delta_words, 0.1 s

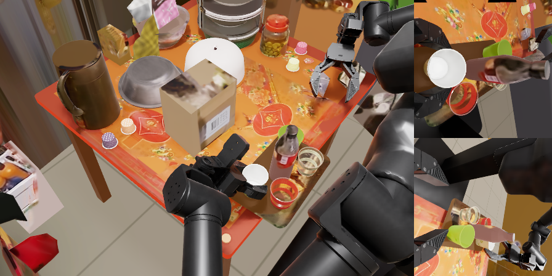R 384 783 785, -22 49 -84, -97 1 26, 87. L 136 852 541, 58 70 41, 57 1 -82, 71. Camera 921, 0 78 63, 100 0 0

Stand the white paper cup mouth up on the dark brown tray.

R right 0 open 1 L away 1 tipaway 0 open 16
